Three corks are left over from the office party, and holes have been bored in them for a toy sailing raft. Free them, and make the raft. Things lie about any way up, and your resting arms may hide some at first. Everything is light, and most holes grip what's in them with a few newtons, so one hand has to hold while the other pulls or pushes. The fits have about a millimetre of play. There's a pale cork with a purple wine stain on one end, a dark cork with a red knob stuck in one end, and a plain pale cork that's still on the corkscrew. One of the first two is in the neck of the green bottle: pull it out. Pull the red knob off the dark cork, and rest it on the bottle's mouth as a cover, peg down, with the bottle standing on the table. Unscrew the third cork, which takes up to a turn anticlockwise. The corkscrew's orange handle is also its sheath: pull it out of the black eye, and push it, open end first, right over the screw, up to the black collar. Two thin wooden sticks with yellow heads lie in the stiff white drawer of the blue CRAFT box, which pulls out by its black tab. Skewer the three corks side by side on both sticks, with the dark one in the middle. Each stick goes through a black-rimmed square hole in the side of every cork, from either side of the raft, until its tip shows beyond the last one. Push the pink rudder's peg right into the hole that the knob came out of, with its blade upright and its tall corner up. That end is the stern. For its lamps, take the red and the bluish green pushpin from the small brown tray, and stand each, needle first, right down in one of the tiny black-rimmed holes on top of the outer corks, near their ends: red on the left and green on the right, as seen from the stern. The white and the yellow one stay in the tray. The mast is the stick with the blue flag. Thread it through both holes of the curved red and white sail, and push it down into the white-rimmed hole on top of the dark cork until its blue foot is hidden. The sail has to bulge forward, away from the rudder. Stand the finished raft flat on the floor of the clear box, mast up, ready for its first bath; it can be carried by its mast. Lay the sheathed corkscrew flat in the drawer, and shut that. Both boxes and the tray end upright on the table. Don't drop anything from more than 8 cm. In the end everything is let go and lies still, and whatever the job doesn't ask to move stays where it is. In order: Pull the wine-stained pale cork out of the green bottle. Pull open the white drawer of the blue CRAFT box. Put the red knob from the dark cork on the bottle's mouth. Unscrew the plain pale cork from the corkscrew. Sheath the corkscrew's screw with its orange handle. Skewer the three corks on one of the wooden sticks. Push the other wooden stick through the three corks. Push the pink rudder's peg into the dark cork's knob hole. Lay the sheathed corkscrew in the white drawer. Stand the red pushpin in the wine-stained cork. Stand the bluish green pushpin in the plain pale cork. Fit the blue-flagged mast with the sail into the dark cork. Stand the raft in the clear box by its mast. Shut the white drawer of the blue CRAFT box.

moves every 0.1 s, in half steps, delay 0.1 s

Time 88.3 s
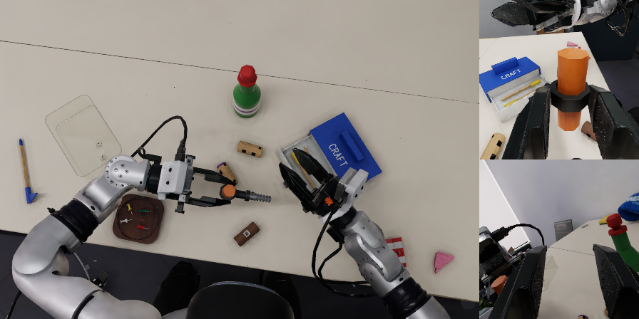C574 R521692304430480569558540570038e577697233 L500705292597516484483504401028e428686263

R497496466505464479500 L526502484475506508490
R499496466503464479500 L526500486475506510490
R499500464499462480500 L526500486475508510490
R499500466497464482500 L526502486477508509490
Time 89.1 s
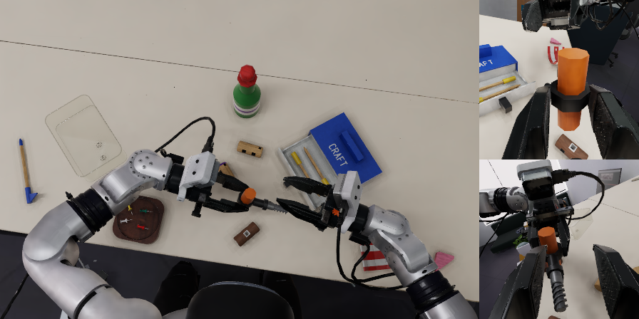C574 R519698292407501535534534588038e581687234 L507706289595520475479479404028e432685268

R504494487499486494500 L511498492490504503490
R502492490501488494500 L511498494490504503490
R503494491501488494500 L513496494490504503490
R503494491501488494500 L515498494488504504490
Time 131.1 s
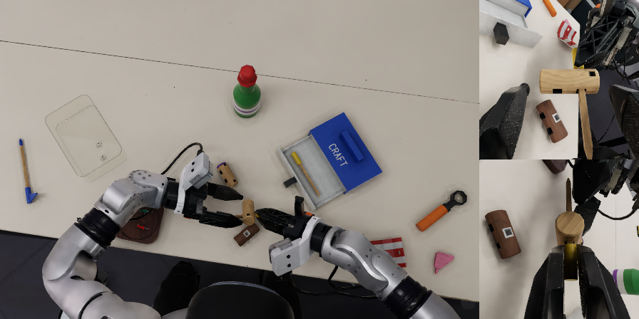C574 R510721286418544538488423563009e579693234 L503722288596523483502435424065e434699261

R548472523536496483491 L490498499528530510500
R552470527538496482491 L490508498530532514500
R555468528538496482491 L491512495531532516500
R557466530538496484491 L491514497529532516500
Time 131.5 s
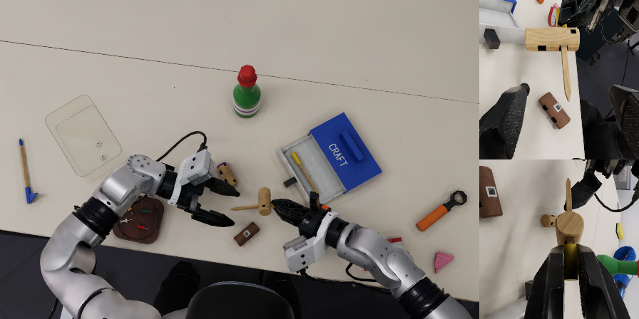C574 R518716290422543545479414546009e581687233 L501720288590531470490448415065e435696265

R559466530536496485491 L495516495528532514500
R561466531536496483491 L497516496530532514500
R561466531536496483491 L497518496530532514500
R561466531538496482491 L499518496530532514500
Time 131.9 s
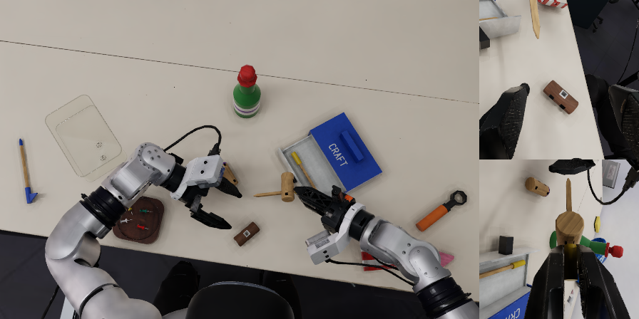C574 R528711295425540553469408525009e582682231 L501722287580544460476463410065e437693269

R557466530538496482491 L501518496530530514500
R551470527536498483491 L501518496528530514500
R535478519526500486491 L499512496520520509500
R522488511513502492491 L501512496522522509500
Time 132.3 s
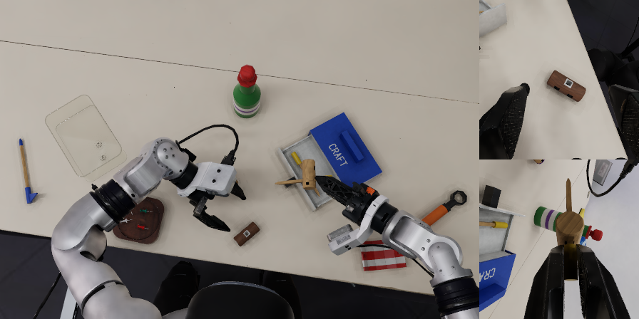C574 R536706299426535558460409504009e583679231 L501725286569557455461476411065e440692272

R513496506 L502514498526526510500
R509498505 L504516497530532512500
R509498505 L503518495530532512500e515478520
R507498503 L503518495530532514500e515476520
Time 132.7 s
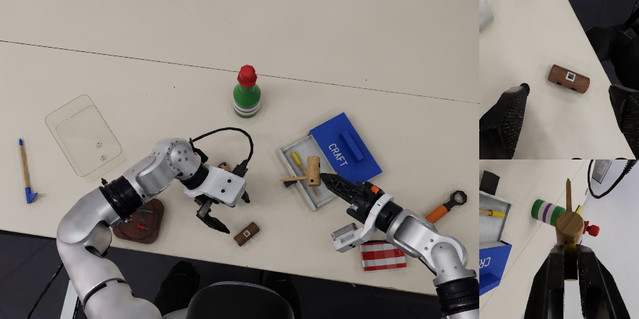C574 R537705300427535559458409501009e583679231 L502727285557567453448486416065e442690275

R507498503 L503518495530534514500
R505496503 L503518495530532514500
R505498503 L502516498530532512500
L502516498524524509500
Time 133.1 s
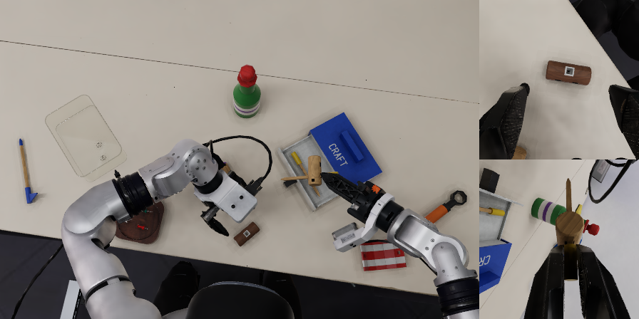C574 R538705300428535560457410501009e583679231 L503729283542579455432495427065e445687278

L504516499519518505500
L506516499515514506500e509488509
L506512499513512504500e509484509
L502508500507506503500
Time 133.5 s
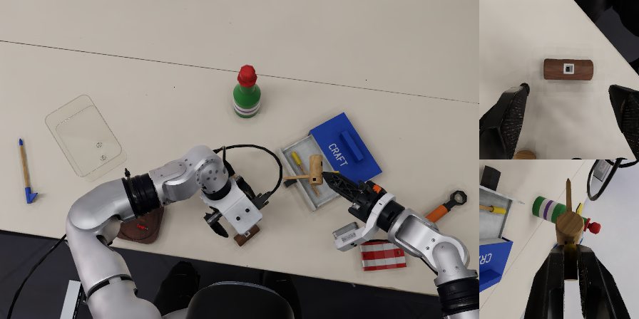C574 R538705301428535560457410501009e583679231 L503732283533585460424499435065e447686279

L502504498
hold
L502498502
L503498504
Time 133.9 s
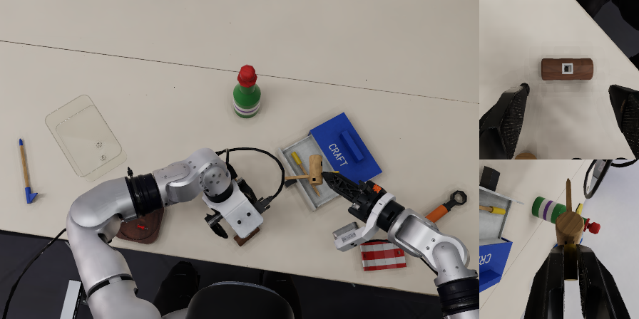C574 R538705301428535560457410501009e583679231 L503733282532586461423499436065e448685280

L503498504
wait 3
L505512495
L508524489
L506530487
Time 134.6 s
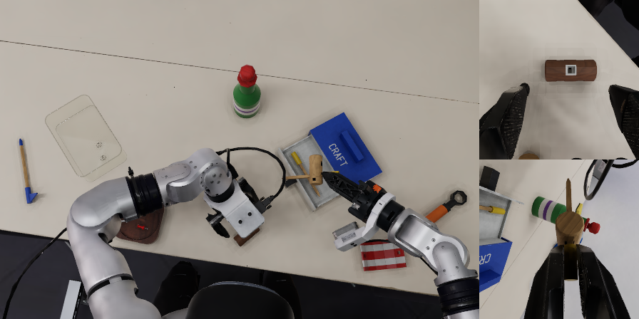C574 R538705301428535560457410501009e583679231 L504734282533586461423500436065e448685280

L502530488500498502500
L501526490
L501522490
L501520490
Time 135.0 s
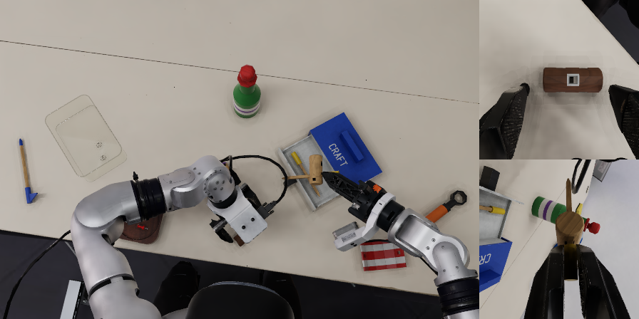C574 R538705301428535560457410501009e583679231 L505738280534586461424500435065e449688279

L501520490
L501520490
L499516492
L499514494
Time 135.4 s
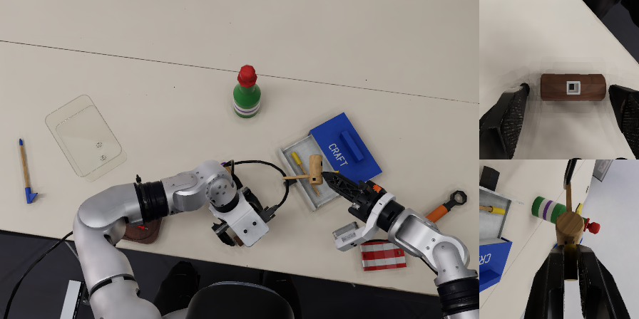C574 R538705301428535560457410501009e583679231 L506740279534586461424501435065e449689279

L497510494498498502460
L497508496498498502460
L495508497498500502460
L495508497500500502460
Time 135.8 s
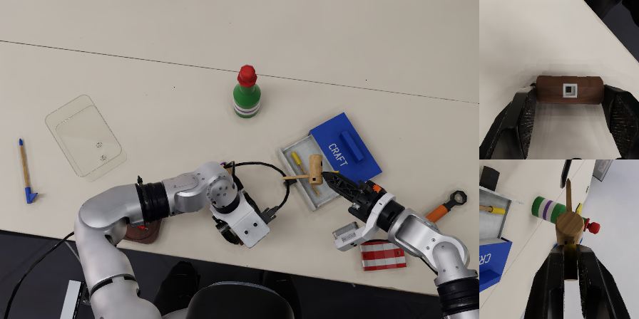C574 R538705301428535560457410501009e583679231 L506741279534586461424501435050e449689279

L495508497500500502460
L495506497500498502460
L495506497
L497506496
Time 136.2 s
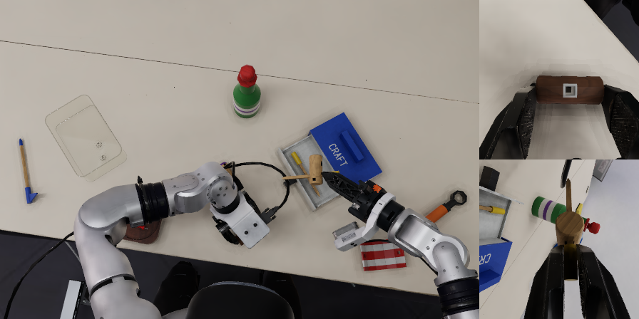C574 R538705301428535560457410501009e583679231 L506741279534586462424501435050e449689279

L497506496
L495506497
L497506496
L497506496
L497506496
L497506496
L497506496
L497506496
L497506496
L497506496
L497506496
R474512500500498500491 L497482496498498500490
R449524499498496502491 L497458496496494499490
R455522499 L500446502494482489490
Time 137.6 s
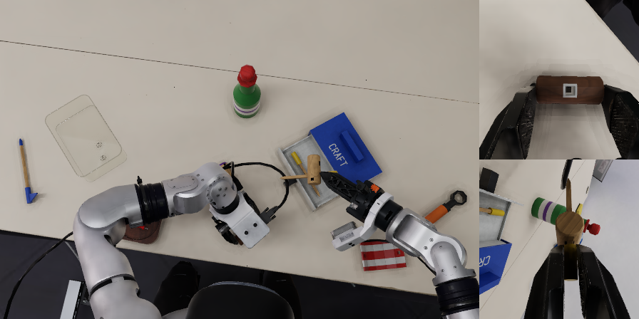C574 R536706301427534560458409501009e583680231 L506740279534586463425500433050e448689279

R482516499 L509446509493474481490
R498508498 L513454518491468477490
R498504498 L514456526491466477490
R498504498 L514458536491464477490
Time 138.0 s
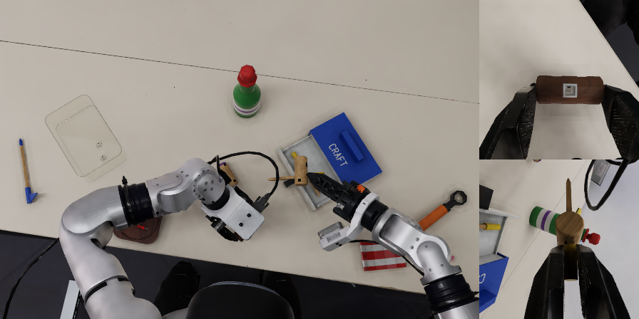C574 R532707301427534559459409502009e582683232 L506733281546581465437502422050e444687277

R498504498 L512460543493464477490
R498504498 L513464549493464477490
L512466553493462477490
L512466555493462477490
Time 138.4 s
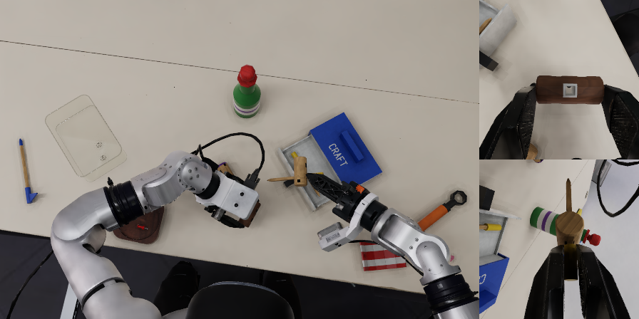C574 R532708301427535559458409501009e582683232 L507728288563573473456504410050e441687275

L508468553493464479490
L506474540494476485490
L505476534496478484490
L507478531496480486490
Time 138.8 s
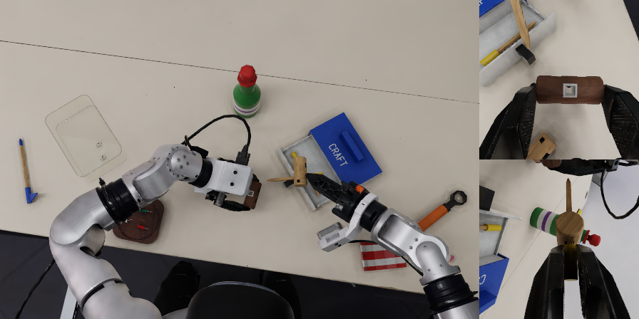C574 R532708301427535558458409501009e582683232 L509724296574565483475503403050e440689274

L506478529496480486490
L506480523496484488490
L505482518498486488490
L505482518498486488490
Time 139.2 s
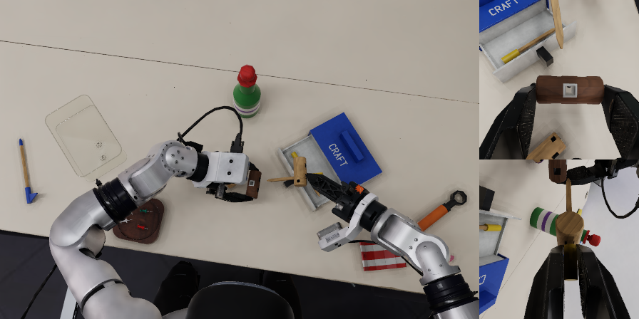C574 R532708301427535558458409501009e582683232 L509722300579561490486502401050e440689273

L505480518498486488490
L505480519498484488490
L505480518499486490490
L504484512499492492490
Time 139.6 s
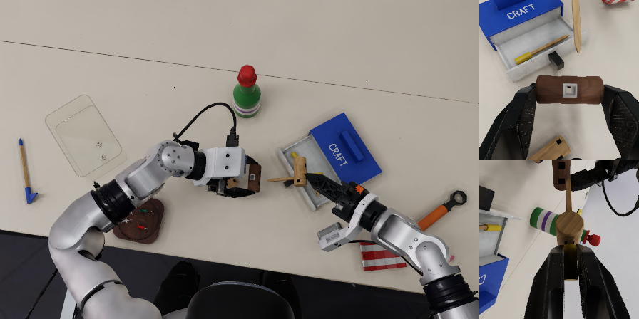C574 R532708301427535558458409501009e582683232 L510721303582557496495501400050e439690272

L505486505499496494490
L504490501
L502490502
L504490501
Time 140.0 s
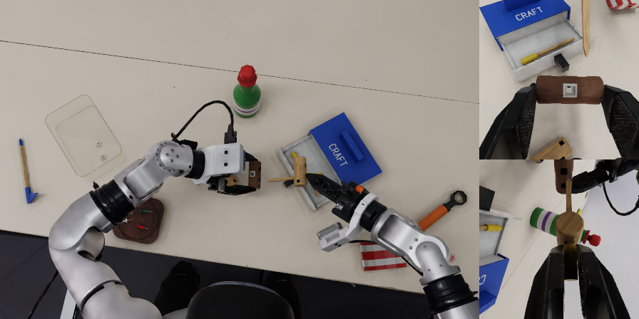C574 R532708301427535558458409501009e582683232 L510720304583555498498500400050e439691272

L504488501
L504490499
L502492500
L502494500
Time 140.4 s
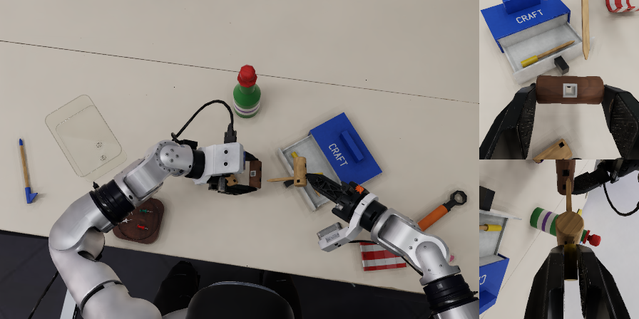C574 R532708301427535558458409501009e582683232 L510720303584554498498499400050e439691272

L500498502
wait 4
R496502499502502500491
R490506499504506497491
R486506500506508497491
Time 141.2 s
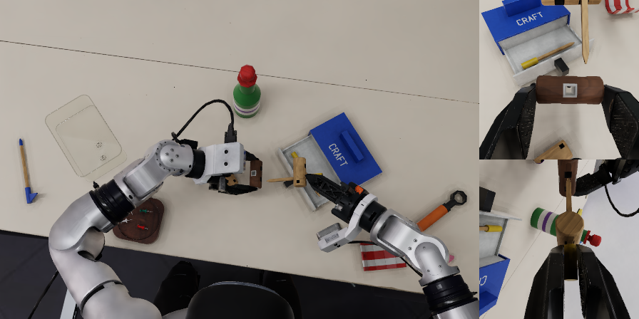C574 R531709300427535559458409502009e582683232 L510719304584554498498500400050e439690272

R490500501506504497491
R496496503
R500496502
R500496502
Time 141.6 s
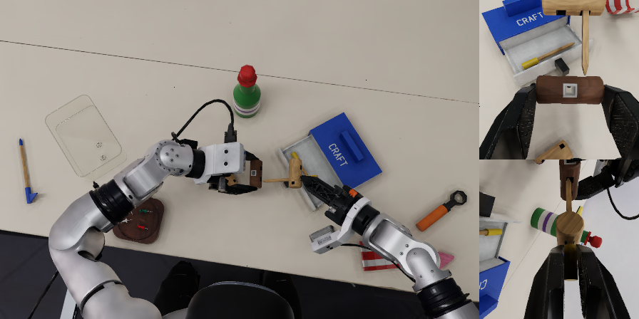C574 R530709300429534561457410501009e582684231 L510719304584554498498500400050e439690272

R500496502
R500496502
R500496502
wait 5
R502500502
R503500504502500502491
hold
hold
